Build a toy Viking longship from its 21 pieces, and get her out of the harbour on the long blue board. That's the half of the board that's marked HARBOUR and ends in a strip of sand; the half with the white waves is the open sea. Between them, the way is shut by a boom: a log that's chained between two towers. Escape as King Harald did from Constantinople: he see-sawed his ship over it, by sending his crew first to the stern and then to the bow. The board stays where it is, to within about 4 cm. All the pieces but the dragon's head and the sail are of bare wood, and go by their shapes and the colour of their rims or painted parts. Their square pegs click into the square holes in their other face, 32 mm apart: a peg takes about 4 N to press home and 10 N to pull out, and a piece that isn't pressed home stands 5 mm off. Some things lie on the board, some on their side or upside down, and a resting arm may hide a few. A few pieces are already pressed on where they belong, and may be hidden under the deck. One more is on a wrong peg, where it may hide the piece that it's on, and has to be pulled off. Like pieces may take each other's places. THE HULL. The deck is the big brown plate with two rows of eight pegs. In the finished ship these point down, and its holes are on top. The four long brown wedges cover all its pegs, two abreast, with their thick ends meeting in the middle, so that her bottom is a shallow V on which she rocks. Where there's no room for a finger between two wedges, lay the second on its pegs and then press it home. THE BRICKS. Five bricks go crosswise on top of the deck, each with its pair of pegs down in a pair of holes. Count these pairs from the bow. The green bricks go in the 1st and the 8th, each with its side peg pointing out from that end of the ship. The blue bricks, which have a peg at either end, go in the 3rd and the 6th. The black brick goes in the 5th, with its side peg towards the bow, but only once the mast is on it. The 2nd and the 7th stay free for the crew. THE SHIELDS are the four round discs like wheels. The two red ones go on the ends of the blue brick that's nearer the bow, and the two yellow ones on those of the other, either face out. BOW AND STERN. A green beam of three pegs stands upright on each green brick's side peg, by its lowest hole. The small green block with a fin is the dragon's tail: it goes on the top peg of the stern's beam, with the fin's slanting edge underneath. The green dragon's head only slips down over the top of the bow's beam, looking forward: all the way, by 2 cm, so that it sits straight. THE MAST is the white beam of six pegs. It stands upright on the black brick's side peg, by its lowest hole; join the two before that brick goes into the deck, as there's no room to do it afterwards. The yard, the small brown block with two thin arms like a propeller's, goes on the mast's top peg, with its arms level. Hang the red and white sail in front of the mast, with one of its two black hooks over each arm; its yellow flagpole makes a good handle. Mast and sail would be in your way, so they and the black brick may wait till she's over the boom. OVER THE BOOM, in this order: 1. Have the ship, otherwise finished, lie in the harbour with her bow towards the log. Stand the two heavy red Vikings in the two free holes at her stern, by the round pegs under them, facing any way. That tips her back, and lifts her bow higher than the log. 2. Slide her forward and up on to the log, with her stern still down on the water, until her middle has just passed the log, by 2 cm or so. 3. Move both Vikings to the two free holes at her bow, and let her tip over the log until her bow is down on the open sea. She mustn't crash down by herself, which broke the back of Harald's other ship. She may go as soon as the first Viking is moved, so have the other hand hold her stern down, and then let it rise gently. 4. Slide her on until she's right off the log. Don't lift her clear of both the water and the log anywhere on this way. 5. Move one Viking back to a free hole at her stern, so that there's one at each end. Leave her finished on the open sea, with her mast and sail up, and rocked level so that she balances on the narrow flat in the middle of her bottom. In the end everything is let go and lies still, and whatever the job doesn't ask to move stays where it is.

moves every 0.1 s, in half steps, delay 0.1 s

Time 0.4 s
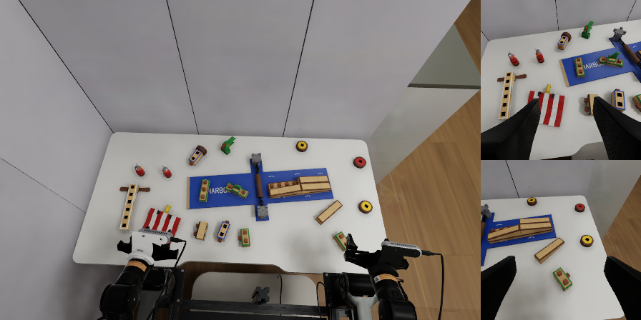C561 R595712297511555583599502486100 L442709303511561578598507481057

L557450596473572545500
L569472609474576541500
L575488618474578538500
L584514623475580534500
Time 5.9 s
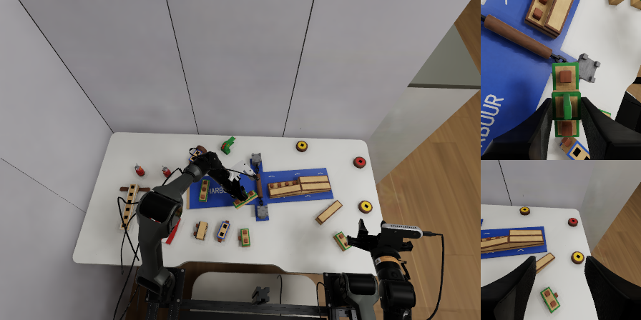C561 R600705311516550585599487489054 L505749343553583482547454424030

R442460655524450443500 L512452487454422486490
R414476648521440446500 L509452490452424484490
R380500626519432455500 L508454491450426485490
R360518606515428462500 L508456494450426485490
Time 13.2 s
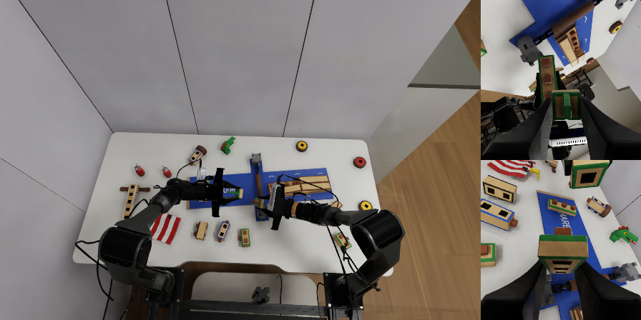C561 R517747338423552537517461591031 L499730340582555518512452587030

hold
hold
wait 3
R518490519497514500490 L494514500505508510490
R535480539494528500490 L490526499510516519490
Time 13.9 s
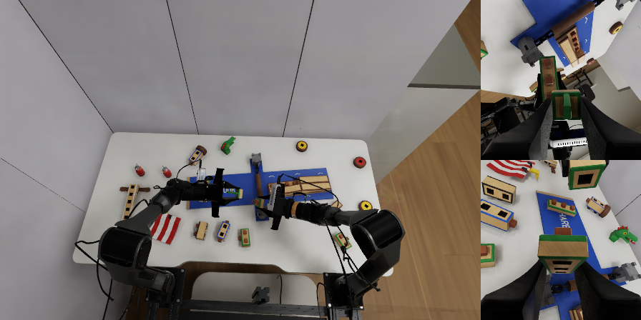C561 R517747338423552537518461591031 L499730340581555518513452587030

R569470561489554501490 L476548503519532536490
R596466575480572501490 L465566512526542550490
R613478569470582503490 L453574523532550558490
R621494557462586506490 L444576530533554562490
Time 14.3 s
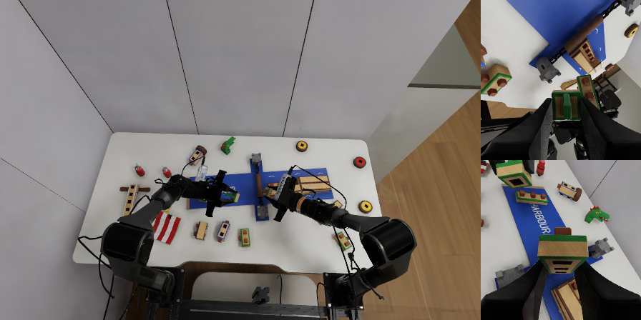C561 R528741348436554555543466583031 L495738340571569511537449578030

R618512536457582510490 L437570538535556560490
R614522519451580513490 L432564546535556560490
R605530500448576516490 L430556558535556560490
R596536486446574516490 L429548568537558560490
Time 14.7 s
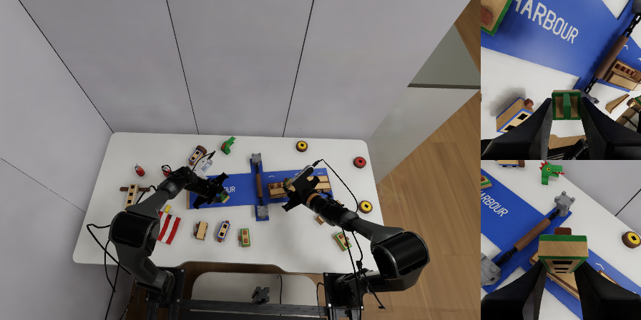C561 R548744354462566565579486560031 L484750345547588506574456551030

R579538471445572520490 L427538579537558560490
R569536462443570522490 L428530586537558560490
R552534447442568526490 L433522593536556556490
R537530437441564528490 L439516596534556555490
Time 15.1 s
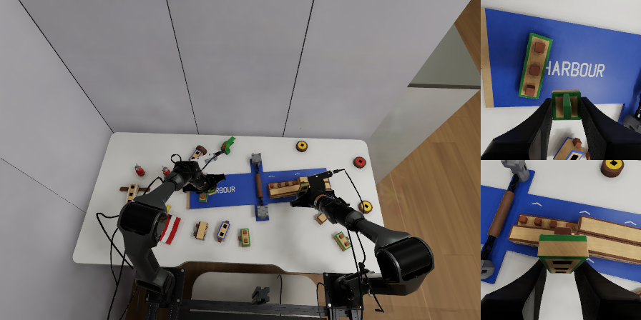C561 R562751348480583553597509523031 L472757356519597513597479515030

R516524428439560529490 L459528576526542540490
R503520425438558533490 L479540554519528527490
R486512423437556535490 L495532530511514512490
R473508422437554538490 L504516517506508505490
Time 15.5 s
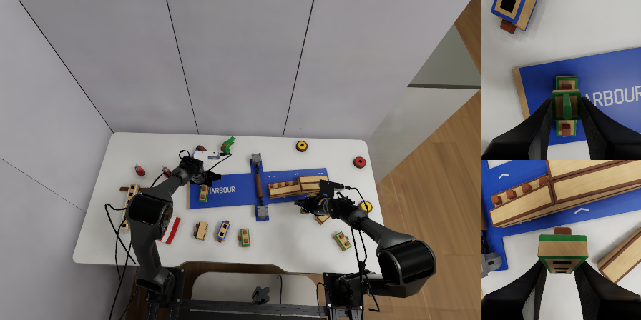C561 R565756336480594529595525482031 L464762366502597523600500491030

R456504426433552539490 L505506510
R448502429430550539490 L506504505
R438506437427546540490 L506504505
R433508443426542538490 L506504505
